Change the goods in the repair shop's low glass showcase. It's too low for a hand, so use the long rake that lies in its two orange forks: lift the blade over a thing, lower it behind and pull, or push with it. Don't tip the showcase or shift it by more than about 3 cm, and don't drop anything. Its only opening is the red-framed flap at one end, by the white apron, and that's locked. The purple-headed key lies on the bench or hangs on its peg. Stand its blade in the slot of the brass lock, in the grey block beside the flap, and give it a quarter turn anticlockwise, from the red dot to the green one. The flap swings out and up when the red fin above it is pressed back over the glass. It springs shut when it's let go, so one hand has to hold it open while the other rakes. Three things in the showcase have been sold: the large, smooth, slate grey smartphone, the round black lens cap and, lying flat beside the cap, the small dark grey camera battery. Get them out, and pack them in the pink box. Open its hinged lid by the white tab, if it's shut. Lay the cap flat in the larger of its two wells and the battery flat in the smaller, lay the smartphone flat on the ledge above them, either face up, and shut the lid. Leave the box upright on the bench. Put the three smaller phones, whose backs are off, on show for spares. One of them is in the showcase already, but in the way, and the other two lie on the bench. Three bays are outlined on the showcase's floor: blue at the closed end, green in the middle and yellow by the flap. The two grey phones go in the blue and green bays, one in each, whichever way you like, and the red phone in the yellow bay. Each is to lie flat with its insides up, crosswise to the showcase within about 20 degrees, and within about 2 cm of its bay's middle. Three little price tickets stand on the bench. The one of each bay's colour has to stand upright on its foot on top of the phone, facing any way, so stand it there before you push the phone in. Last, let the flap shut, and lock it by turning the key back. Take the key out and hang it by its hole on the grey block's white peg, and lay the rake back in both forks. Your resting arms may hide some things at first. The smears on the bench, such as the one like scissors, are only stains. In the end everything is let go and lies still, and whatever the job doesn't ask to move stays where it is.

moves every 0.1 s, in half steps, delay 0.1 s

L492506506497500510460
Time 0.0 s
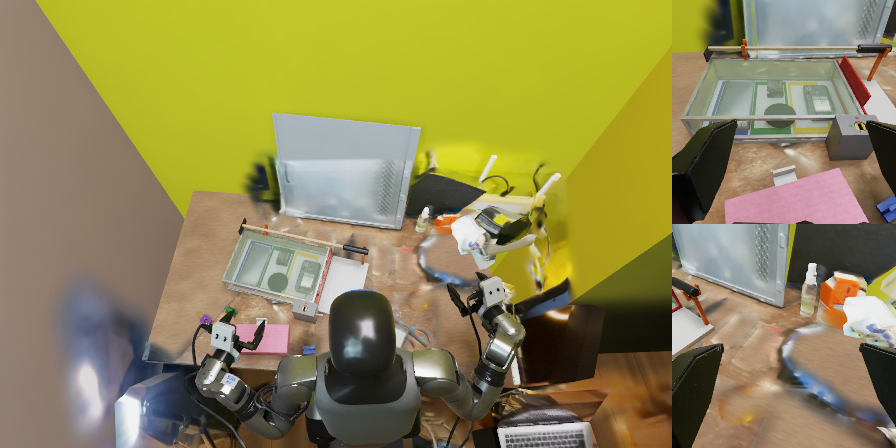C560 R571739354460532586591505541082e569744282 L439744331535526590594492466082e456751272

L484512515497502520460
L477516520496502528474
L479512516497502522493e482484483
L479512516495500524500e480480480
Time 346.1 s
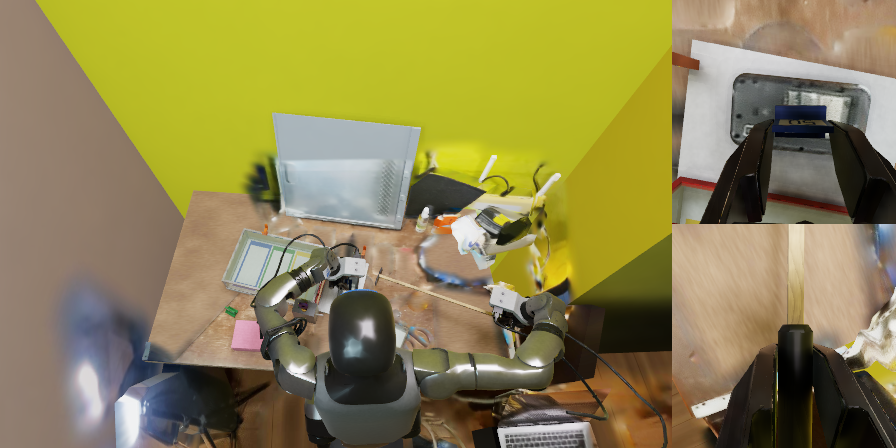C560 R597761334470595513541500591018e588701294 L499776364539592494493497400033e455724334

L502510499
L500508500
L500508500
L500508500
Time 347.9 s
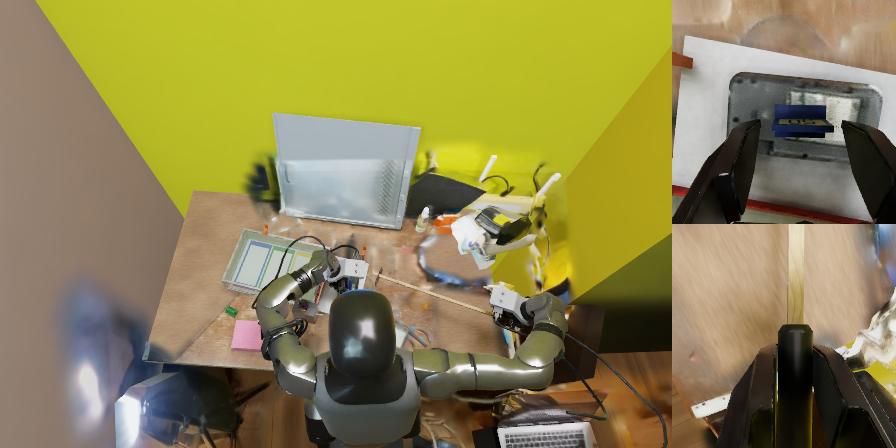C560 R597761334470595513541500591018e588701294 L499779364539592495493497400052e456725333

hold
L502498499
L502484499
L502470499
L500458500
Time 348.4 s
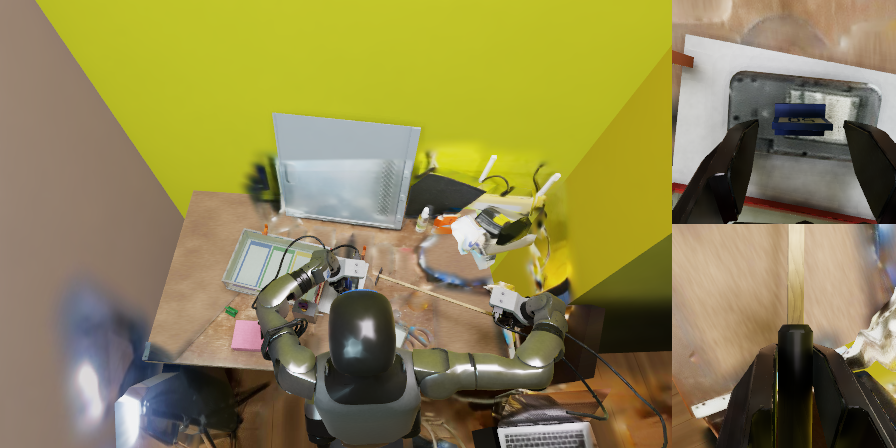C560 R597761334470595513541500591018e588701294 L499778364538592495493497400054e455725334

L504456499
L506470498
L506486498
L504494499
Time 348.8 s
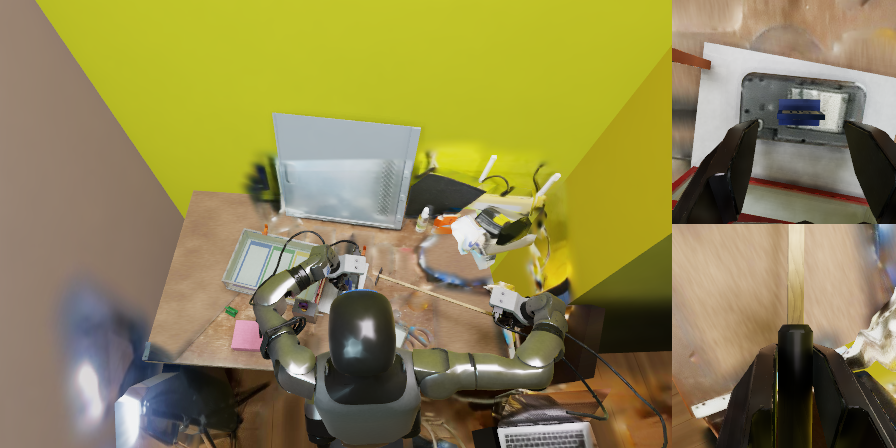C560 R597761334470595513541500591018e588701294 L498772364538593495493498400054e454722334

L503496500
L503496500
L503496500
L503496500
L503496500
L503496500
hold
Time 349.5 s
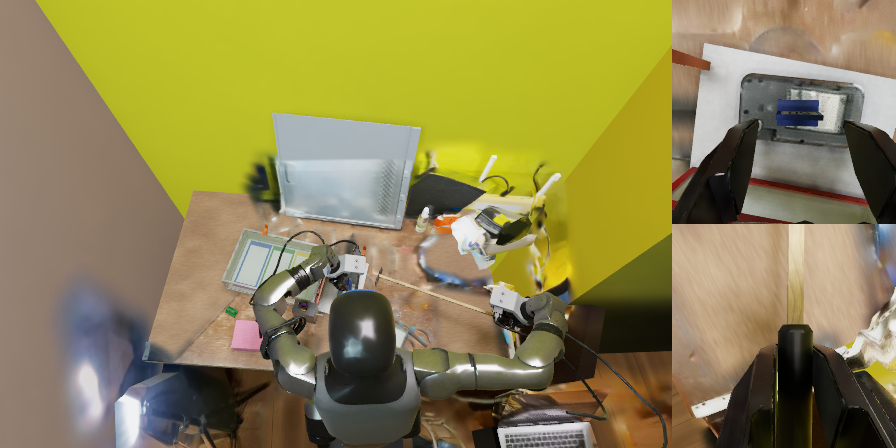C560 R597761334470595513541500591018e588701294 L499772364538592495493497400054e454722334

hold
hold
L496492501502486493460
L491486502506472488460
L488484501505462484460
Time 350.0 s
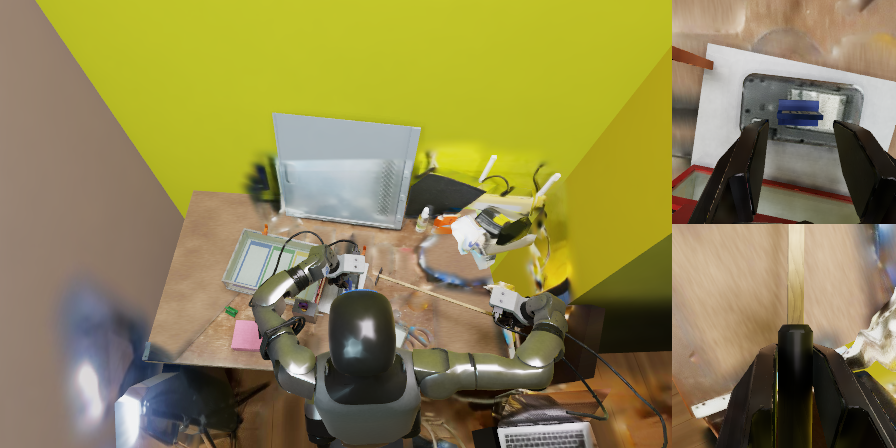C560 R597761334470595513541500591018e588701294 L498771364540591498498498400031e453722333

L490484500505462484479
L490480503507460482500
L487480502507460482500
L488480501507460482500
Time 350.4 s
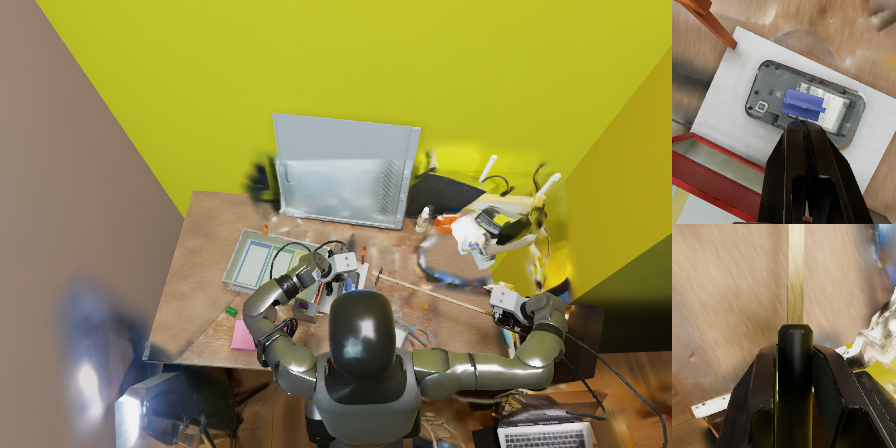C560 R597761334470595513541500591018e588701294 L496769364547588509518501402000e448724329

L488478504507460482500
L488478504507460482500
L484478505508460484500
L484478505508460484500
